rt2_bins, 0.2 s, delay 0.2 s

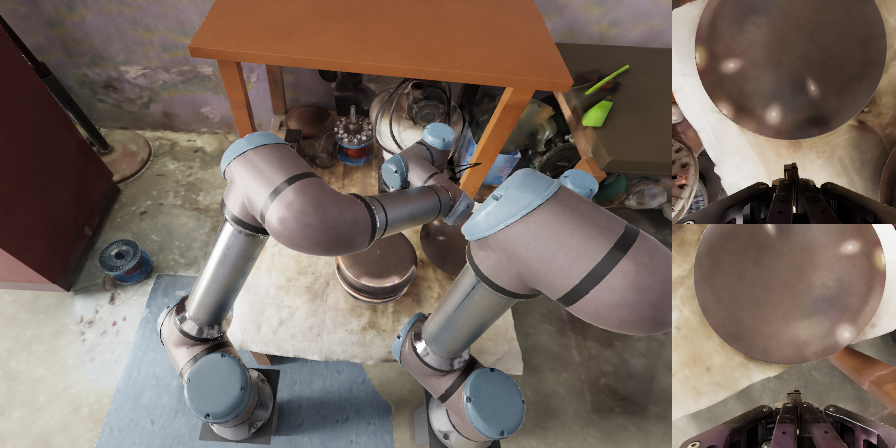R 420 -465 64, 0 1 -100, 91 -42 0, 0. L 548 -188 66, -1 -2 -100, -90 43 0, 0. Camera -119 42 951, 57 1 -82, 5 -100 2

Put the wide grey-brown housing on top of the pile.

0 128 129 124 128 128 128 255 127 127 123 128 128 128 254
